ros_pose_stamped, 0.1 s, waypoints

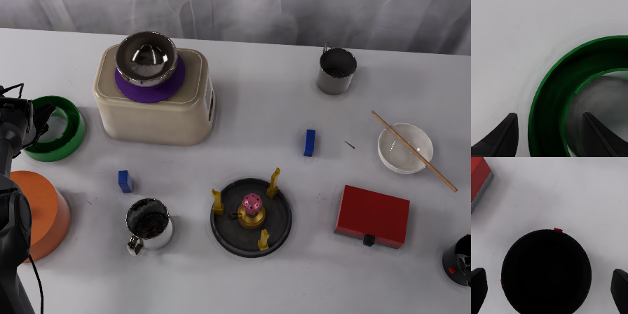R 263 -435 102, 48 12 -87, 25 -97 1, 98. L 465 489 50, 24 32 -92, 79 -61 0, 48. Camera 5 6 981, 43 3 -90, 7 -100 0
right_pose: {position: {x: 0.2627, y: -0.4348, z: 0.1025}, orientation: {x: -0.959, y: -0.124, z: -0.252, w: 0.030}}
right_gripper: {position: 0.0983}
left_pose: {position: {x: 0.4652, y: 0.4893, z: 0.0504}, orientation: {x: -0.878, y: -0.433, z: -0.184, w: 0.091}}
left_gripper: {position: 0.0476}

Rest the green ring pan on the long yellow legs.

right_pose: {position: {x: 0.2633, y: -0.4349, z: 0.1028}, orientation: {x: -0.958, y: -0.119, z: -0.259, w: 0.028}}
right_gripper: {position: 0.0997}
left_pose: {position: {x: 0.4632, y: 0.4891, z: 0.0400}, orientation: {x: -0.876, y: -0.437, z: -0.183, w: 0.090}}
left_gripper: {position: 0.0436}
